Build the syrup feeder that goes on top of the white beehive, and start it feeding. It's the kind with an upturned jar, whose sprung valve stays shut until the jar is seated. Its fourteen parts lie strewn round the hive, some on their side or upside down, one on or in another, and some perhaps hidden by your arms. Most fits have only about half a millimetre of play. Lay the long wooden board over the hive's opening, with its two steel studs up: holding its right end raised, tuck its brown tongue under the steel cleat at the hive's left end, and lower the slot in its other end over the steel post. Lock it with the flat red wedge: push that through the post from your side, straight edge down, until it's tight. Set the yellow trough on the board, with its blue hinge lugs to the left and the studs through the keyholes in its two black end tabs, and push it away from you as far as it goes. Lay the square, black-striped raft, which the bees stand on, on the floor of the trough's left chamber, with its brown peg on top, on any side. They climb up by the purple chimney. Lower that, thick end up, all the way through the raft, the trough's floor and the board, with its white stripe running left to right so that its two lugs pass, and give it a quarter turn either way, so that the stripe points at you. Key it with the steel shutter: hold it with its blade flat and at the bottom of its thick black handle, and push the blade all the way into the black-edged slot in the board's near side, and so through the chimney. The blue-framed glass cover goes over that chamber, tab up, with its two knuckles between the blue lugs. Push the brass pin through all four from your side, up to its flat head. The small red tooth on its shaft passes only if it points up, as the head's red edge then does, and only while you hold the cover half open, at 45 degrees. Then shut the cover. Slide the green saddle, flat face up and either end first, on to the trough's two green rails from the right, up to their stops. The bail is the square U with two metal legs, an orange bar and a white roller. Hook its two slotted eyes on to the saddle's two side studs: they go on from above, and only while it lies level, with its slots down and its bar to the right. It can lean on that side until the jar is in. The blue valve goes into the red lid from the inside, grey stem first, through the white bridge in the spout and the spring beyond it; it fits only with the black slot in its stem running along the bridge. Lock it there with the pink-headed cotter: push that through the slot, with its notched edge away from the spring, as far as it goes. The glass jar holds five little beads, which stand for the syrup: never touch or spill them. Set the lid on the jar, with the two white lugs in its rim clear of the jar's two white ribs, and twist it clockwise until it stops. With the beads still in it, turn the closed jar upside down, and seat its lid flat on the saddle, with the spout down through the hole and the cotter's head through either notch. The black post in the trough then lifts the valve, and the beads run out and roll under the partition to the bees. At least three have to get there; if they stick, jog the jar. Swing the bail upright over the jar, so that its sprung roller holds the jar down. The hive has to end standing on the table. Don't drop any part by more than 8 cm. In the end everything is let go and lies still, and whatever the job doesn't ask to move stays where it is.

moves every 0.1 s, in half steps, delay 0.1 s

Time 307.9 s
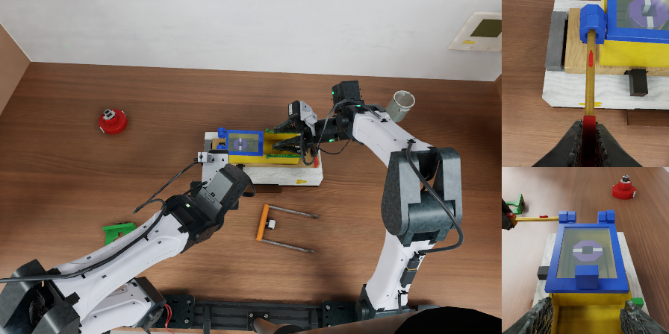C563 R520671358406534503503500600043 L486678334502570571600498500007

L501500512
L501500512
L501498510
L501498510
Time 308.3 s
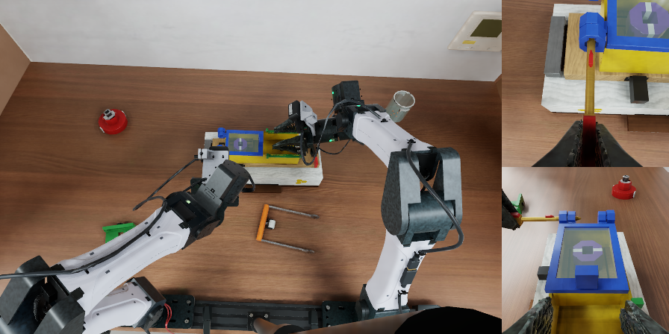C563 R520671358406534503503500600043 L486678336502570571600498500007

L501500512
L501500512
L501500512
L501498510
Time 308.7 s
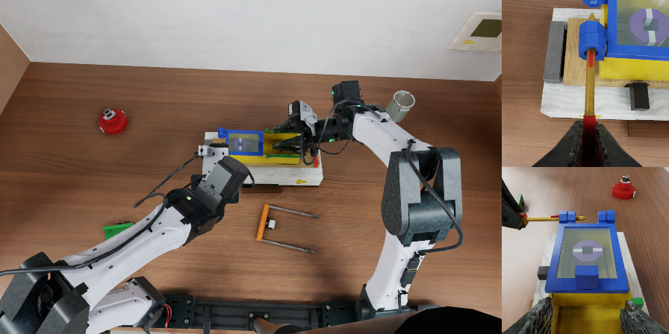C563 R520671358406534503503500600043 L486678338502570571600498500007

L501498512
L501500508
L502500504
hold
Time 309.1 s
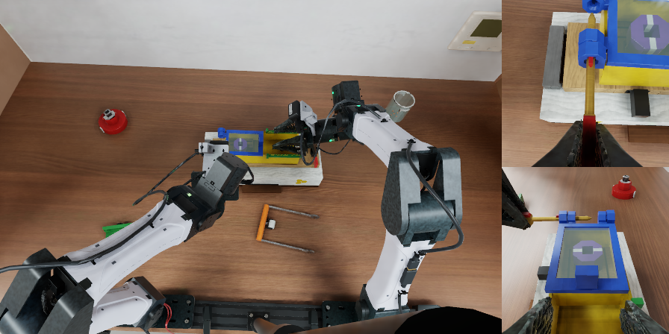C563 R520671358406534503503500600043 L486678339502570571600498500007

hold
R490504501
R480508501
R472512500
R471518494492502499500
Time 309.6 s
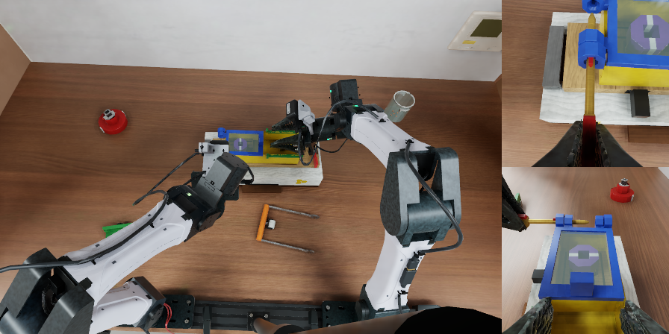C563 R518670359406534503502496600043 L486678339502570571600498500007

R477524490488502499500
R481526487486504499500
R485526489488502499500
R485526489486502497500
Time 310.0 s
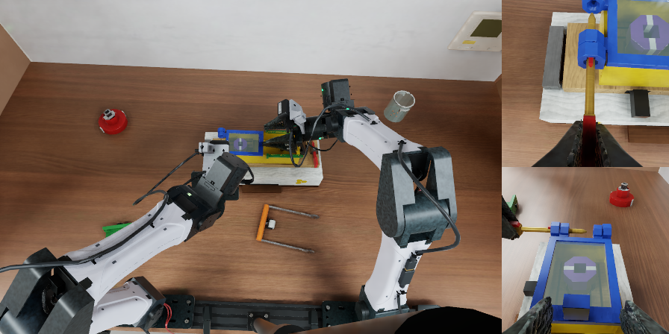C563 R513670359406533503502495600043 L486678339502570571600498500007

R485524489490502497500
R485526491492502499500
R489528491490502499500
R495528488488504497495
